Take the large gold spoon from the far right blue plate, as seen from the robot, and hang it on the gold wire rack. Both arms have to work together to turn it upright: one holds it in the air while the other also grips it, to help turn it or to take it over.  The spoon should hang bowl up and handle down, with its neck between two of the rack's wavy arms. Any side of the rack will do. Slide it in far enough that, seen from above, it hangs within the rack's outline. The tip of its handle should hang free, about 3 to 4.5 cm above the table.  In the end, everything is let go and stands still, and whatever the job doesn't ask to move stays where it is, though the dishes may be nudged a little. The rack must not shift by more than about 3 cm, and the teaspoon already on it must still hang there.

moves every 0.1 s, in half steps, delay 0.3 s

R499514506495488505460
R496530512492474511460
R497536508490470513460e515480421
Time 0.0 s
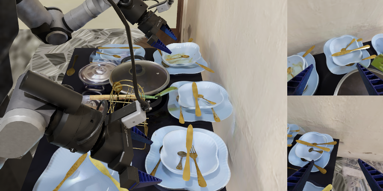C539 R508622345581558513515501401104e402618334 L528623480578559480473503404103e415606488

R497536506488472512461e517476420
R497536508488472512473
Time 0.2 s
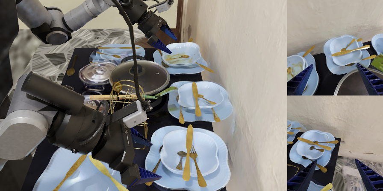C539 R507624347578560517522500402080e403617332 L528623480578559480473503404103e415606488

R496534512490470513489
R496536510490470514500
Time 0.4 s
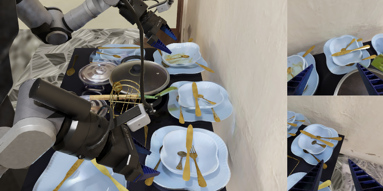C539 R507628347573564523532498405051e404615325 L528623480578559480473503404103e415606488

R496536510488470512500
R498534510488470512500
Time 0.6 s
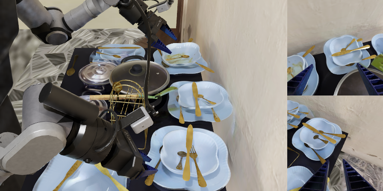C539 R506632349567568528542496410033e406613320 L528623480578559480473503404103e415606488

R496536512490472514500
R496536512490472513500
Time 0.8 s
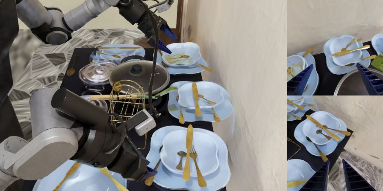C539 R506636350560573533553495415032e409611317 L528623480578559480473503404103e415606488

R496536512490470513500
R496536510490470514500e541474482
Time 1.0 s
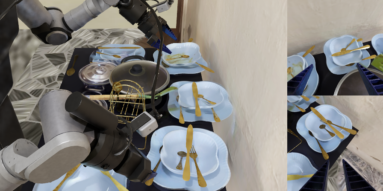C539 R505639351553577536562494422032e413610315 L528623480578559480473503404103e415606488

R496534510490470514500e543472485
R497520504493484507500
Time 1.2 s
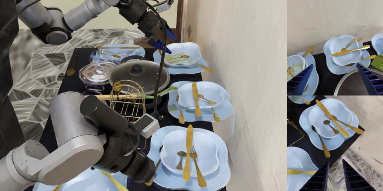C539 R505643353546580539570494429032e416608313 L528623480578559480473503404103e415606488

R497518504493486505500
R497522506493482507500
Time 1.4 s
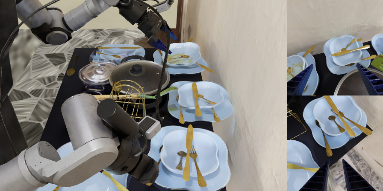C539 R504647354537584540578495438032e420605312 L528623480578559480473503404103e415606488

R499522506494482509500
R500512502497490506500
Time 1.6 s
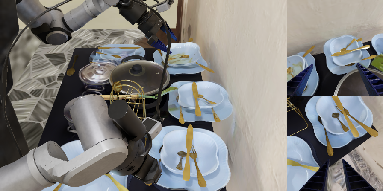C539 R504649354533585540582496443032e423604312 L528623480578559480473503404103e415606488

R500508502495492503500e516484490
R497510504495490503500e518482491
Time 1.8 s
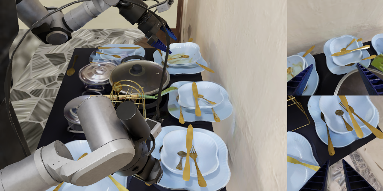C539 R503651355528587540586497448032e425603312 L528623480578559480473503404103e415606488

R500512502495490505500
R500512502495490505500
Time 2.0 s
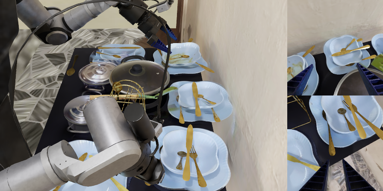C539 R503652355525588540587498451032e427602312 L528623480578559480473503404103e415606488

R500510502497488504500
R497510504497490504500
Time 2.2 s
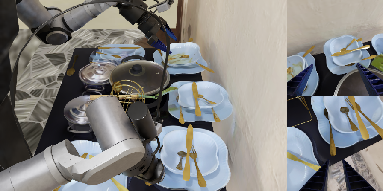C539 R503653356522589540589498454032e429600311 L528623480578559480473503404103e415606488

R498506500
hold
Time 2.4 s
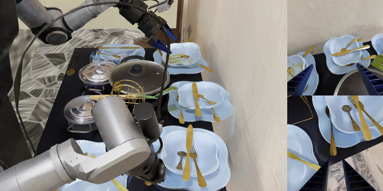C539 R503654356519590539591499458032e430599312 L528623480578559480473503404103e415606488

hold
hold
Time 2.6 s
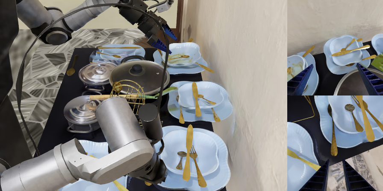C539 R503655356517590539592500460032e431599312 L528623480578559480473503404103e415606488

R502518511
R503532519
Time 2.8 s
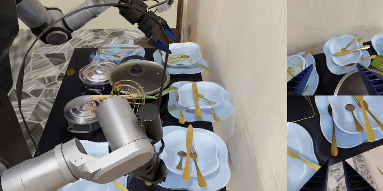C539 R503655356517591539592500461032e431599312 L528623480578559480473503404103e415606488

R501528518
R502522511
R502522511
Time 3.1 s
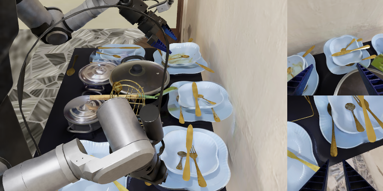C539 R503658357517591539592500461032e432599313 L528623480578559480473503404103e415606488

R500520512
R501514508
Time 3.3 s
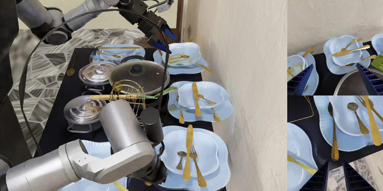C539 R503660359517591539592500461032e432600314 L528623480578559480473503404103e415606488

R501512506
R501512504
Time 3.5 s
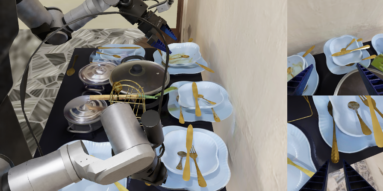C539 R503662360517591539592500461032e432601315 L528623480578559480473503404103e415606488

R501512506
R501512504
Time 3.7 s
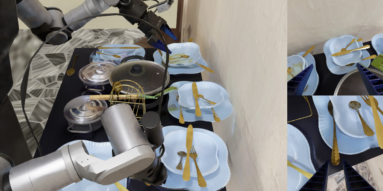C539 R503664360517591539592500461032e432601316 L528623480578559480473503404103e415606488

R501514506
R501508504e505494495
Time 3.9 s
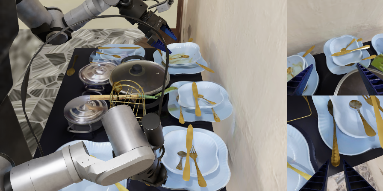C539 R504665360517591539592500461032e431601316 L528623480578559480473503404103e415606488

R499504504e505494493
R503500496
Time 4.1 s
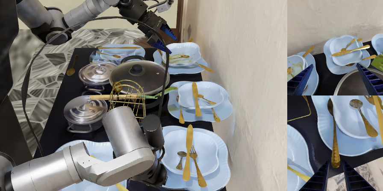C539 R504666361517591539592500461032e432601316 L528623480578559480473503404103e415606488

hold
hold
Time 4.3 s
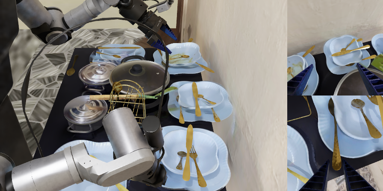C539 R504667362516591539592500461032e432601316 L528623480578559480473503404103e415606488

R502498500500500500468
R502498500500500500468
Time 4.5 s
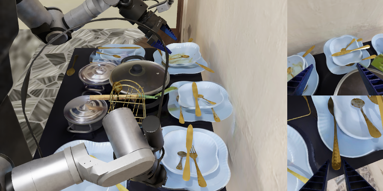C539 R504667361516591539592500461032e432601316 L528623480578559480473503404103e415606488

R500500500500500500482
R500500500500500500482
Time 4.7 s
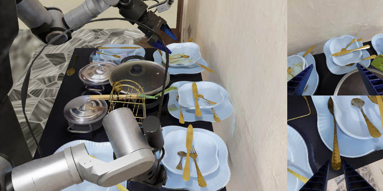C539 R504667361516591539592500461026e432601316 L528623480578559480473503404103e415606488

R500500500500500500482
hold
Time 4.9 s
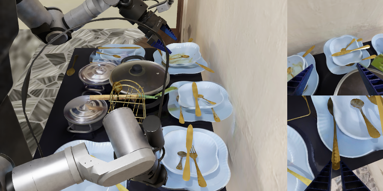C539 R504667361516591539592500461019e432601316 L528623480578559480473503404103e415606488

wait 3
R484492497 L490490474493504507460
R471484493 L479480446485508516460
R475488494 L487476457490506511460
R468480495 L487478457490506511466
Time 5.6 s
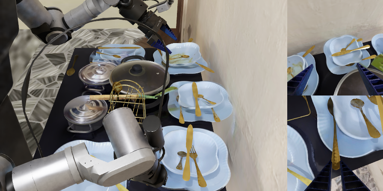C539 R503667361516591539592500461019e432601315 L527623479577560479472501404097e416606488

R455470493 L479478442485508516478
R467478493 L489476456490508509491
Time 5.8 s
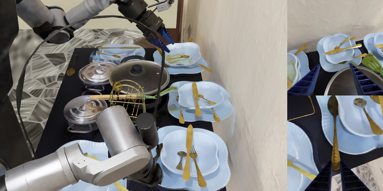C539 R501665361516591539592500461019e429601314 L525621474573563474470495405065e418605489

R478462496507500497490 L487480457490508509500
R478440496511502496490 L479480446485508516500
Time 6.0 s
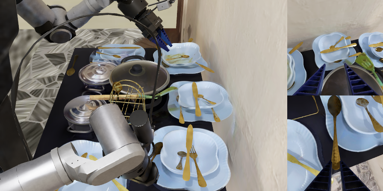C539 R497663360516591539592500461019e427602312 L523620469569565469469489406042e420604488

R485452493507502495490 L487480455488506510500
R490456496511500494490 L487480455488506510500
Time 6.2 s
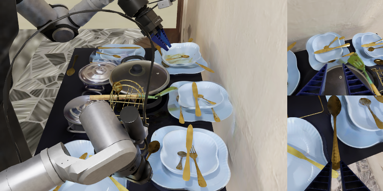C539 R494660360516590540592500462019e424602309 L522617464566566465467484407037e423603488

R492448497517500493490 L477480442483508517500
R499462492513502494490 L487480455488508512500e516478515
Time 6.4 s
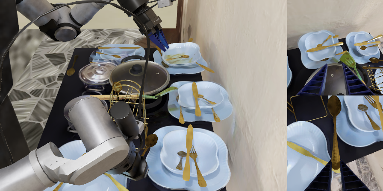C539 R492654359518589543592500461019e422601307 L520615459562567460465478409037e425602487

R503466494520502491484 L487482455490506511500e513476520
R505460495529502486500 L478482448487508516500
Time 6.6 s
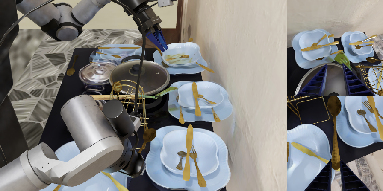C539 R491649359520586547592500461018e420601305 L518614454558568455465471411037e427601487

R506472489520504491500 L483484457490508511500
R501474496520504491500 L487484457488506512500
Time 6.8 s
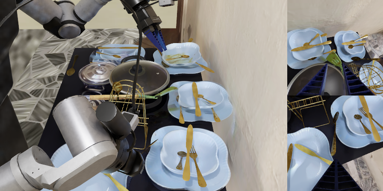C539 R491645359522582552592500461001e418601303 L516611449553568450464465413037e429598488

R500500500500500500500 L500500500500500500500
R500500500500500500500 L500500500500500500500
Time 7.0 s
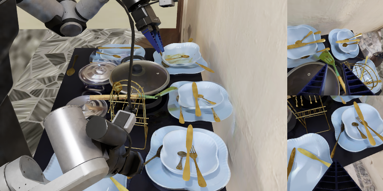C539 R491641359526576560592500461000e414602302 L514609444548569446464460416037e431597488

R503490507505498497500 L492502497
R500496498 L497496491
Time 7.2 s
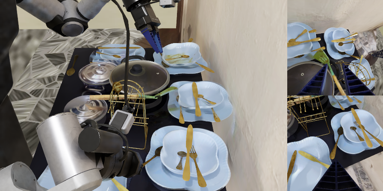C539 R492640358528573563592500460000e412602302 L513608441546568443463456418037e432596487

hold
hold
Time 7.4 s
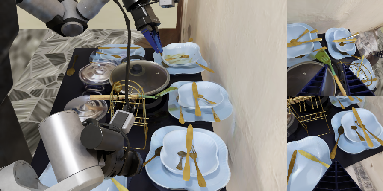C539 R492639359527573563592499460000e412602302 L513609442546569444464456418037e432597487

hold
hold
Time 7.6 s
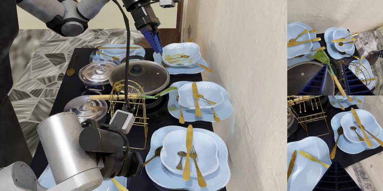C539 R492639359528572563592499460000e412602302 L513609441545569443464456418037e432596487

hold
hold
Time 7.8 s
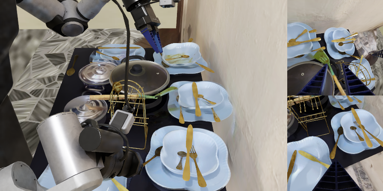C539 R492639359528572563592499460000e412602302 L513608441545569443464456418037e432596487

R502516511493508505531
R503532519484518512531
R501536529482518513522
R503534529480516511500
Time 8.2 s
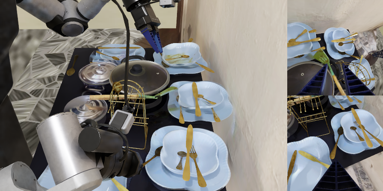C539 R492639359528572563592499460000e412602302 L513608441545569443464456418037e432596487

R501520518489508506500
R501516518491506505500
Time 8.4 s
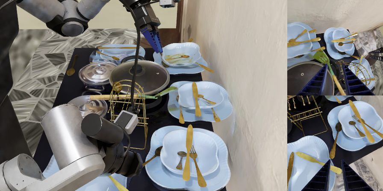C539 R492644360529578555587501451028e414603304 L513608441545569443464456418037e432596487

R504522513487512508500
R501522520489510508500
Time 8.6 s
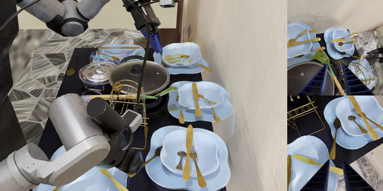C539 R493647363529582548585501447030e416604307 L513608441545569443464456418037e432596487

R500512510493506505500
R501510508495504503500
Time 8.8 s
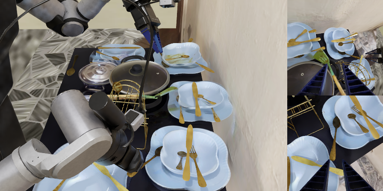C539 R493649364529585544582501443030e418604309 L513608441545569443464456418037e432596487

R503512507493506503500
R501512508493506505500
